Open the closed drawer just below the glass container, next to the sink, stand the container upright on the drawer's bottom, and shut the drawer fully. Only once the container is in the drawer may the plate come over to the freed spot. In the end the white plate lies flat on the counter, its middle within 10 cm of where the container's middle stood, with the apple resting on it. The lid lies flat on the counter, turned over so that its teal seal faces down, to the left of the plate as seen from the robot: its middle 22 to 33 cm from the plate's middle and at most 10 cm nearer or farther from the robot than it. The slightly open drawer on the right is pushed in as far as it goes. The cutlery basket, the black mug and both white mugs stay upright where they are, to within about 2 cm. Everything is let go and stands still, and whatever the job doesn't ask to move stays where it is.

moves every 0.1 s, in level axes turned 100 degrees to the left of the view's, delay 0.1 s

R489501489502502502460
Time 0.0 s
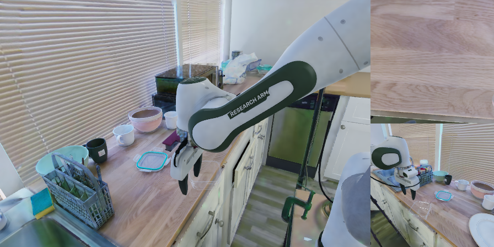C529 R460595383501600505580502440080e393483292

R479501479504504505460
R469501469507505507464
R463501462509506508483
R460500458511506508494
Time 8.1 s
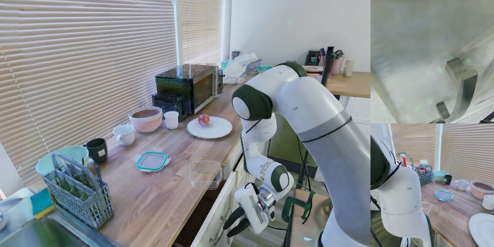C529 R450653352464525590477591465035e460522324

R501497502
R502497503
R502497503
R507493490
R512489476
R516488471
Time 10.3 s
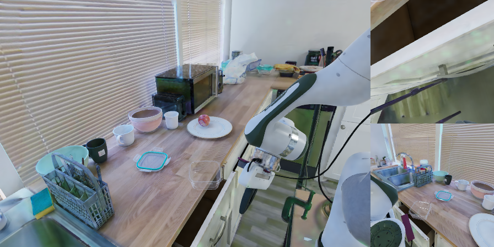C529 R447623343470580552544560433000e393484280

R470479537486496480500e315577632
R467483537485495481500e300618643
R462485538482493478500e293647620
R460489537478493475500e300660587
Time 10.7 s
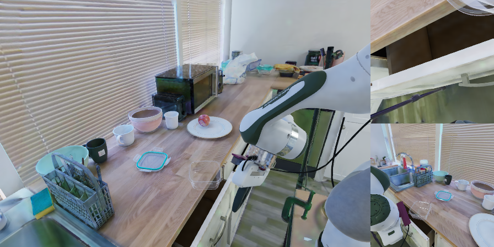C529 R441613355474582551552556436000e365492292

R463497530475494474500e321660564
R465503529472495472500e346659537
R470503529472497471500e375649513
R481500526477498472500e408627498
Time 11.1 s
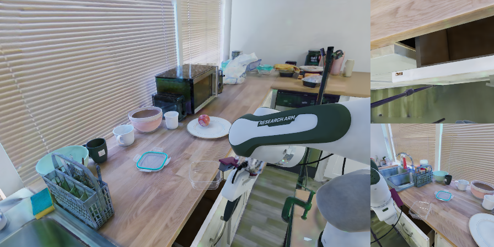C529 R430612363482592534565537434000e340509301

R498496534484498475500
R508496542490498480500
R511500547494497486500
R509502540497498493500
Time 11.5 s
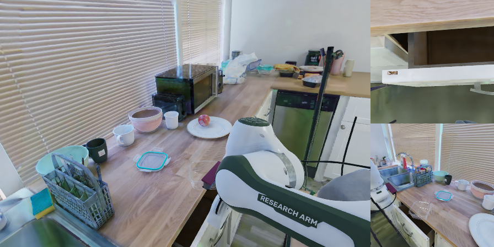C529 R431612371505599516574507433000e323532304

R512505537499499495500
R513506534500500496500
R512508533500499497500
R509508532500498498500
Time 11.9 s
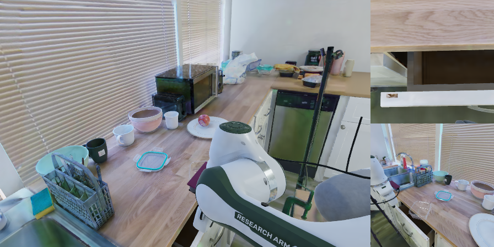C529 R435613376509599512574501433000e324534311

R506508531501498498500
R504507529502497499500
R503507527502497499500
R502506525502497499500
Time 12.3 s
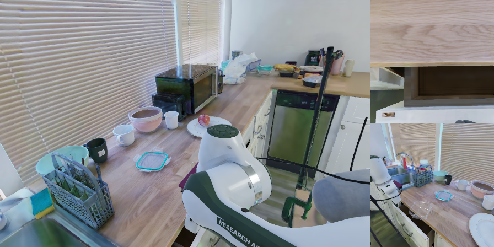C529 R437614379511599510574498433000e325535317

R502506525502497499500
R502506525502497499500
R501505523503497500500
R499505521503498500500
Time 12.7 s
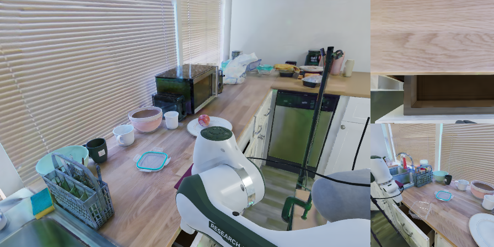C529 R439615382513599509575496434000e326535319

R498504518504498501500
R497504517504498501500e505492503
R496503517504498501500
R496504517504498501500
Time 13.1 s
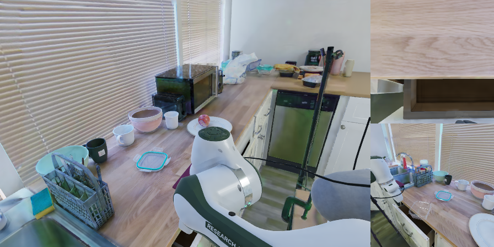C529 R439615382513599509575496434000e326535320

R496504516503498501500
R496503516503498501500
R497503516503498500500
R497503516503498500500
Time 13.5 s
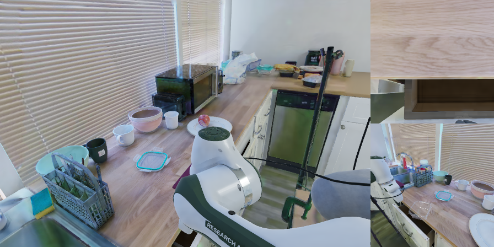C529 R439615382513599509575496434000e326535320

R497503516503498500500
R496503516503498500500
R496503516503498500500
R496503514503498501500
R497502512503498501500
R498502511503499501500
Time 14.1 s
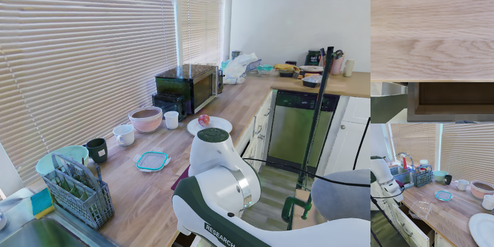C529 R439616384513599510575497434000e326534320

R498502511
R498502510
R498502510
R498502510
R498502510
R498502510
R498502509
R499501506
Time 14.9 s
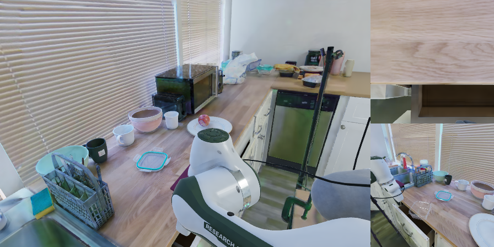C529 R438616385512599512576498435000e327534320

R500501504
hold
hold
hold
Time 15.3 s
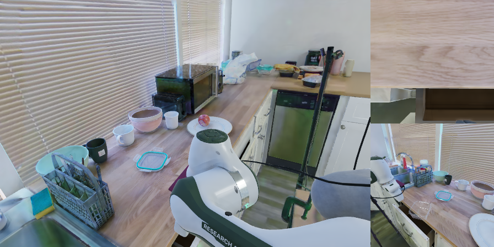C529 R438616386512599512576499435000e327534321

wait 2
R502512501
R503525503
R505536504
R506541504
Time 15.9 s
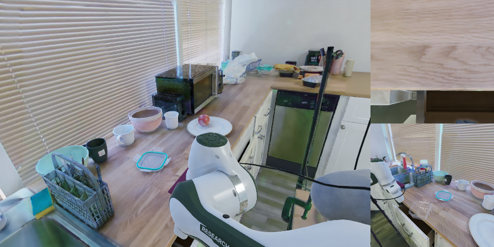C529 R438622387512598513576499435000e328534323

R500534496496500502500
R492525489494500505500
R484513482492500507500e505487500
R477506477491500509500e504483492
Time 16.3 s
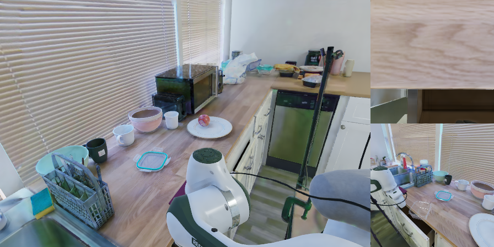C529 R439631386511599509576498435000e329535327

R468503466488500511500
R460503456486501513500
R457502453486502513500
R454501449486502513500
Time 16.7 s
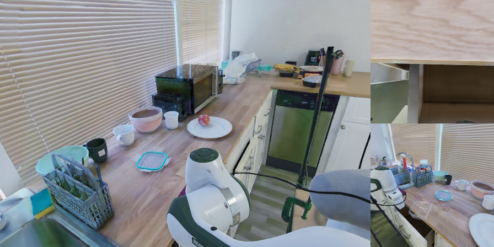C529 R433632380503600501577498436000e330532326

R452500446485502513500
R455499448486502512500
R454499446486502512500e497481465
R454498446486502512500e498481464
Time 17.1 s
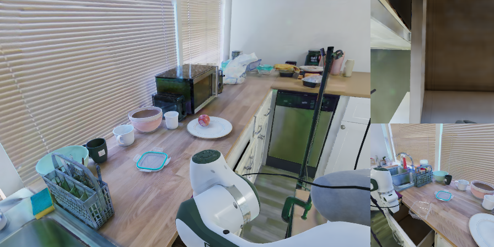C529 R423632369493599490577499436000e329529319

R462498454488503510500
R464497456490503508500
R467497459491503507500
R475496466492503505500
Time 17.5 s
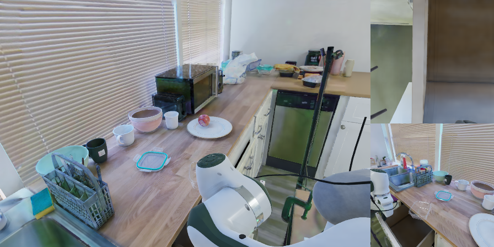C529 R415633361487598484577500436000e328526313

R481496472493502504500
R490475483495502502500
R498453492496502501500
R508435497498502500500
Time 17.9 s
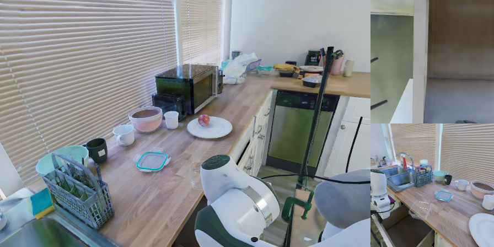C529 R414627359485597483577501437000e328524309

R515427501500501500500
R530433498502498500540e509487502
R543441492503494501540e516481514
R553450486504491503540
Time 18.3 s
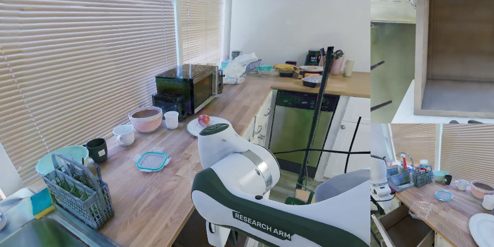C529 R424608361488599488580503440037e332519311

R557455484504490505522
R553462485504491507508
R547466488504491507500
R542470490504491507500
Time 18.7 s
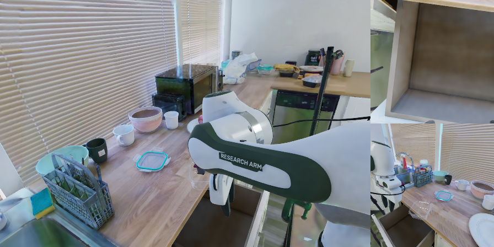C529 R441597358485599494585510448052e340512318

R526479493502493505500e534468504
R527480494501494504500e535469500
R529481493501493504500
R536478492502492503500
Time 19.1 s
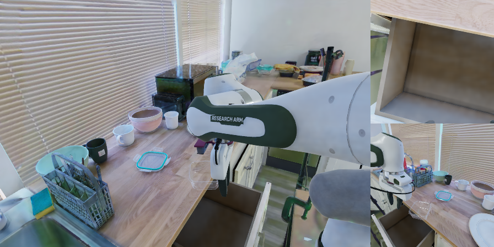C529 R449593358483598497587514454052e349505321

R528483492501494503500
R531484492501495504500
R534485492501494504500
R540483492501493504500
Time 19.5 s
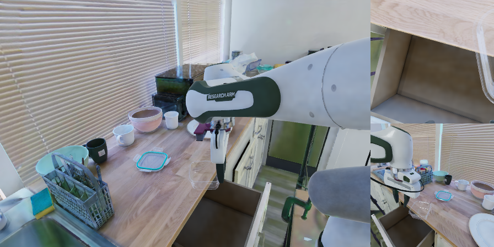C529 R461588357481598500590517460052e361498323

R530486493501495503500
R533488494501495504500
R536491494501495503500e550477487
R542491493501494503500e556477484
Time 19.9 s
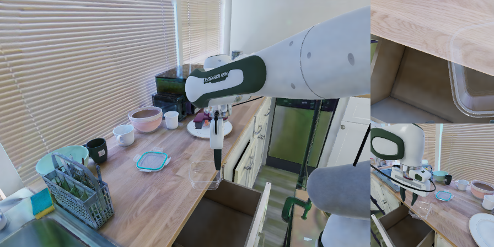C529 R470585356480598503591520464052e371493322

R531493495500495503500
R533495496500495504500
R536496496500495504500
R539497496499494503500
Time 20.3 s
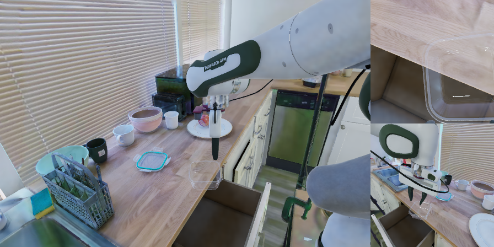C529 R481584356478597506592523469052e385488318

R532497496499495503500
R528497497499496503500
R524498497499496502500
R521498497498497502500
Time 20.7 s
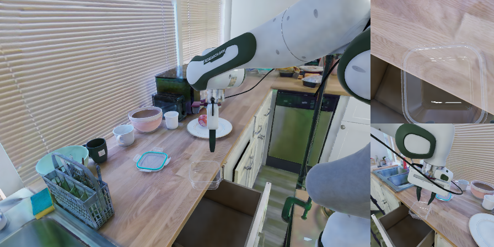C529 R491583355476597507593525473052e397485314

R518498497498498501500
R515498496497498501500
R512499496497499501500
R509499496496500501500
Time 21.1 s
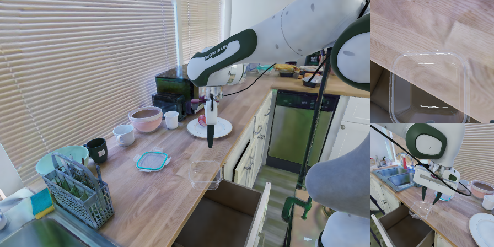C529 R497583356475596509594526477052e406485309

R508499496496500501500
R508500495495500501500
R508500495495500501500
R505500495495500501500
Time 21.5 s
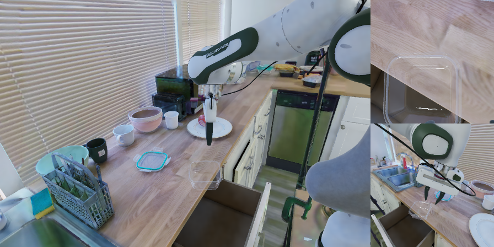C529 R500582356475596509594527478052e410485307

R501500495496501500500
R499500494495501500500
R497500493495501500500e499500500
R497500493494501500500
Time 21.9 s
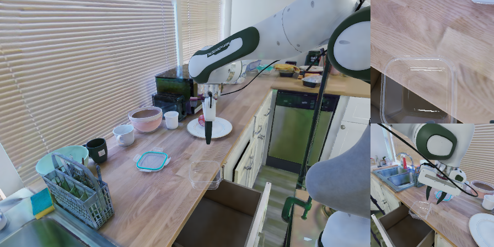C529 R501582356474596510594528478052e412485305

R497500493494501500500
R496500494494501500500
R496500494494501500500
R496500494494501500500
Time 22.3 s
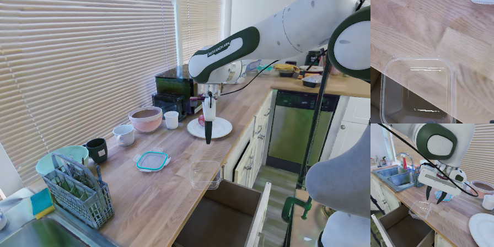C529 R501582356474596510594528478052e412485305

R496500493494501500500
R496500493494501500500
R496501493494501500500
R496501493494501500500
R496501493494501500500
R496500493494501500500
R496500493494501500500
R496500494495501500500
R496500495496500500500
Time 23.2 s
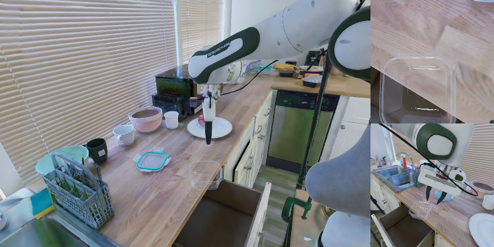C529 R501582356474596509594527477052e412485305

R497500494496500500500
R497500494496500500500
R497500494496500500500
R496500495497500500500
R496500495497501500500
R496500495497501500500
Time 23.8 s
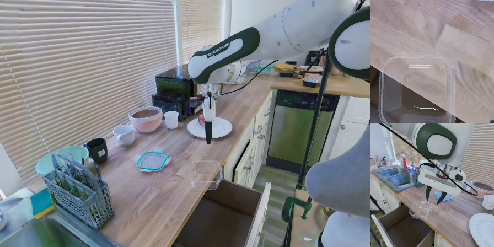C529 R501582356475596508594527477052e412485305

R496500495497501501500
R494514500497500500500
R491528505497500500500
R489539509
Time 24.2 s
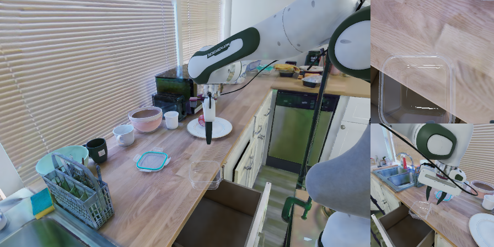C529 R501584356475596508594526477052e413485304

R487548511
R487547510
R489543509
R491533506
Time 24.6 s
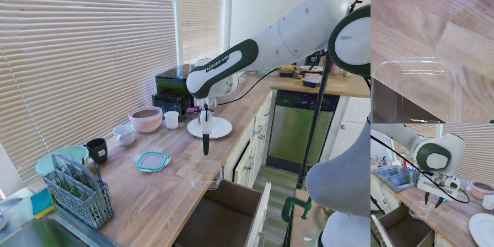C529 R498596360475597507594526477052e418486302

R492527504
R493523501
R493520500
R493518499
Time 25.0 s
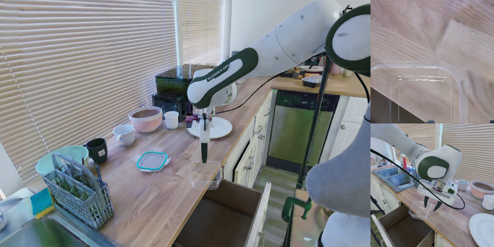C529 R497603361474596508594527477052e423487299

R493516499
R493515498
R493514497
R493514497
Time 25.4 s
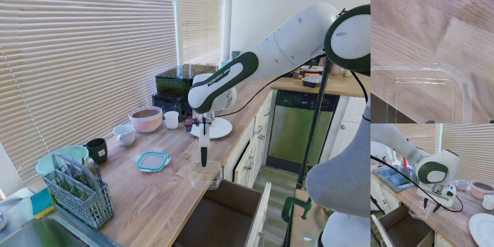C529 R496606362474596508593527477052e425488298

R494513497
R495510497
R496508496
R496506496
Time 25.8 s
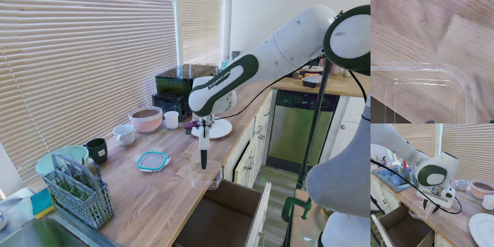C529 R496608362474596508593528477052e426488297

R496505495
R496504496498500500460
R497503496498500500460
R498502497498500499462
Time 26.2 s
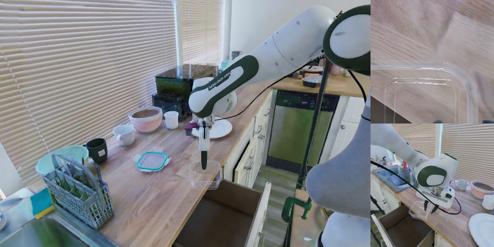C529 R496608362474596507593527477014e426488297

R498502497498500499482
R498502497498500500491
R498502497498500500491
R498502497498500500491
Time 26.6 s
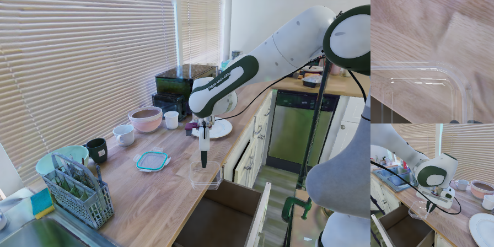C529 R496609362474596507593527477010e426488297

R498502497
R498502497
R498502497
R498502497
R497502497
R497502497
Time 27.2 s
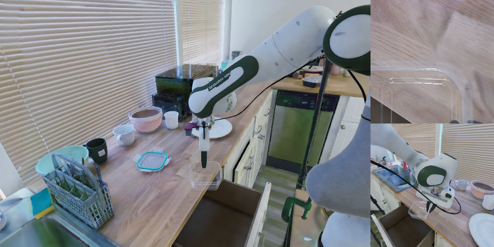C529 R496609362474596507593527477010e424487298

R497502497
R497502497
R497502497
R497483497
R497464497
R487450496499505500491
R478439496500509499491
R465450494499514498491
R455466491498518497491
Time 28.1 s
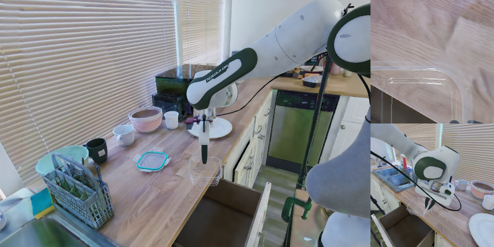C529 R492598362471595510590530469010e414486304

R459482489497515496491
R456493487498516496491
R454497488499518496491
R459497490501517497491
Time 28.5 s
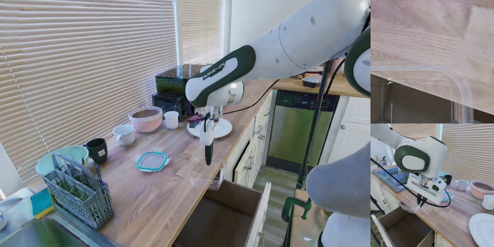C529 R480595360474596511584528454010e393486314

R457499491501516497491e427518514
R455501492501515497491e428521508
R454502494502515498491
R463500497502512498491
